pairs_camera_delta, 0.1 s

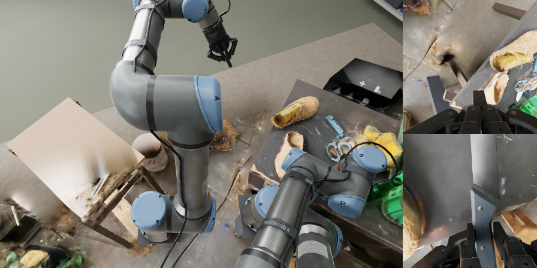R 449 216 881, 0 49 87, 62 68 -39, 24. L 113 -281 927, 47 66 59, 88 -39 -26, 0. Camera 952, 0 -49 -87

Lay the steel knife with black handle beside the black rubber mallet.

R: position x=+4 y=-46 z=-51 rotation rx=+0.1 ry=+1.2 rz=+2.0 grip=-23 | L: position x=+0 y=+0 z=+0 grip=+1
